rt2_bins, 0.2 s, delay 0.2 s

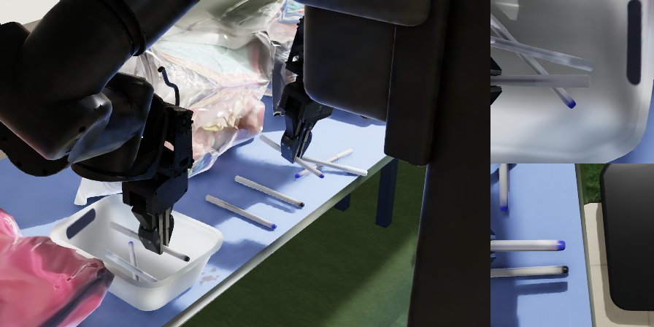R 161 -93 71, 18 17 -97, 8 98 18, 8. L 178 223 55, 6 -1 -100, 10 -99 2, 8. Camera -499 881 724, 53 -68 -50, -79 -62 0

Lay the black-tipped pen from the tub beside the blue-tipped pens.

0 130 140 123 123 135 130 255 127 126 131 126 128 127 255
